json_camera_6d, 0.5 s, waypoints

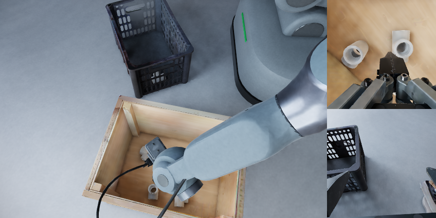R 78 -717 887, -79 41 45, -21 -88 43, 101. L 5 224 740, -8 33 94, 81 -54 25, 0. Camera 862, -2 -46 -89
{"right": {"position": [0.078, -0.717, 0.887], "rotation": [-0.571, -0.250, -0.782, -0.210, -0.876, 0.433], "gripper": 0.101}, "left": {"position": [0.005, 0.224, 0.740], "rotation": [-0.586, -0.779, 0.222, 0.807, -0.535, 0.250], "gripper": 0.000}}

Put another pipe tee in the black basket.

{"right": {"position": [0.078, -0.717, 0.887], "rotation": [-0.571, -0.250, -0.782, -0.210, -0.876, 0.433], "gripper": 0.101}, "left": {"position": [0.005, 0.245, 0.781], "rotation": [-0.591, -0.777, 0.215, 0.802, -0.538, 0.259], "gripper": 0.000}}
